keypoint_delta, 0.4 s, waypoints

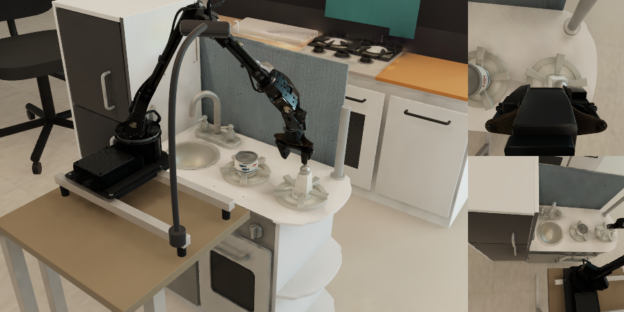R 148 619 1070, 19 95 26, 84 -2 -54, 48. Camera 732, 0 50 87, 100 0 0

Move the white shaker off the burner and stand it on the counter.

R510500491506498501497500504
